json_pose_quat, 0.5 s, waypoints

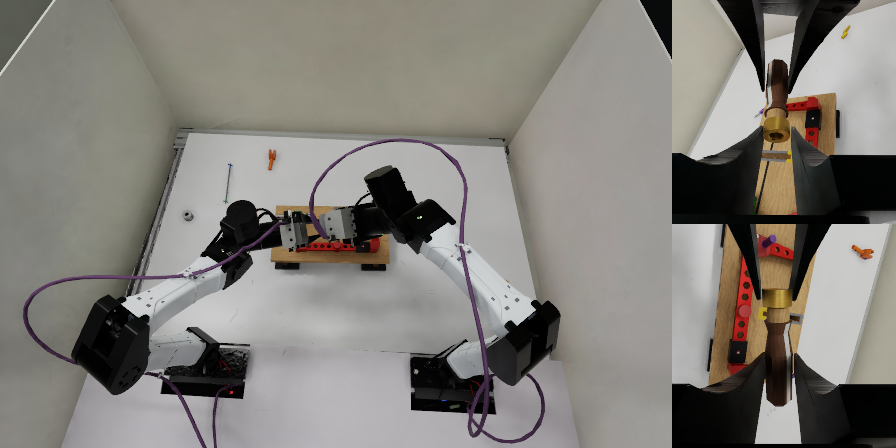R 294 -40 238, 26 66 -71, 84 21 50, 26. L 279 22 238, 25 -96 -7, -89 -21 -42, 25. Camera -108 -23 984, 47 2 -88, 5 -100 0
{"right": {"position": [0.294, -0.040, 0.238], "rotation": [0.080, -0.507, -0.772, -0.374], "gripper": 0.026}, "left": {"position": [0.279, 0.022, 0.238], "rotation": [0.292, 0.470, -0.559, 0.618], "gripper": 0.025}}

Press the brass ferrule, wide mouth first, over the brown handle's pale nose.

{"right": {"position": [0.293, -0.040, 0.237], "rotation": [0.081, -0.509, -0.771, -0.375], "gripper": 0.014}, "left": {"position": [0.282, 0.018, 0.236], "rotation": [0.294, 0.469, -0.560, 0.617], "gripper": 0.013}}
